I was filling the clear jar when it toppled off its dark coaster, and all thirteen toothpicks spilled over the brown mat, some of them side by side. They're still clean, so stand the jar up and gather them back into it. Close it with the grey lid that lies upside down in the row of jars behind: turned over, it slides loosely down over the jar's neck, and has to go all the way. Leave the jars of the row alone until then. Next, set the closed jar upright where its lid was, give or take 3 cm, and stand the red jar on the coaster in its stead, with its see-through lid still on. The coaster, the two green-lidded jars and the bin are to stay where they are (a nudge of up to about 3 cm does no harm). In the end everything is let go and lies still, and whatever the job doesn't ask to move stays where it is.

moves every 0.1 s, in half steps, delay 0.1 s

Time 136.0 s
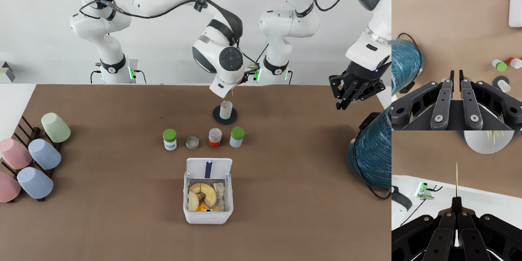C554 R541688450521578560402521506001e432597472 L602630371501600497401501513012e604582491

R504426462568564498499
R506440468568566496499
R506454474568568496499
R506470486558558496499
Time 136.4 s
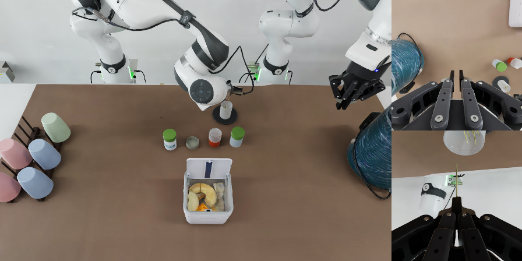C554 R539685441543557570412509546001e427599466 L602630371501600497401501513012e604582491

R508482494546548494499
R514474504528530492499
R518464510516516490499
R520452510508508490499
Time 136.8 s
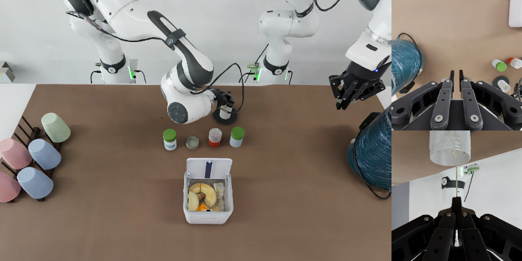C554 R538690439555547570422498563001e425600464 L602630371501600497401501513012e604582491

R522446508504504488499
R522446508502504488499
R522446508502504488499
R516450506500502488499
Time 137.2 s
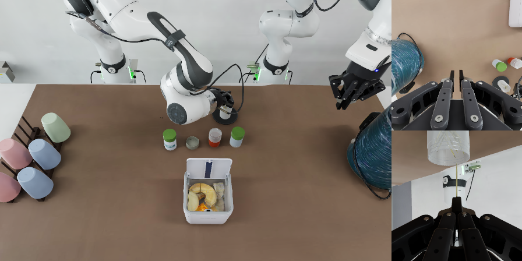C554 R539688440556544570423497564001e424599464 L602630371501600497401501513012e604582491

R508460504500502490499
R500474502498500494499
R494490502
R492500504
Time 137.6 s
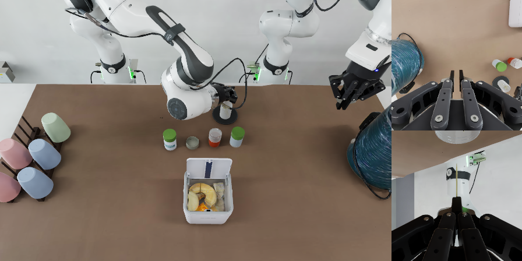C554 R541683440559543568424500565001e424598466 L602630371501600497401501513012e604582491

R492506506
R494506506
R496504504
hold
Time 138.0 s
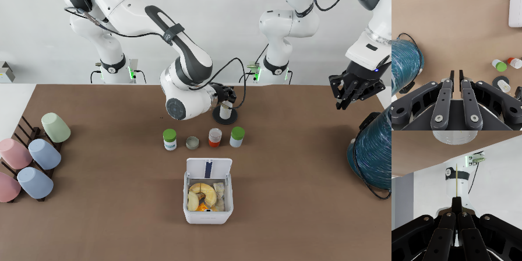C554 R540683440559543569424500565001e424598466 L602630371501600497401501513012e604582491

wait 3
R498514496
R496528492
R490554486
R488578480
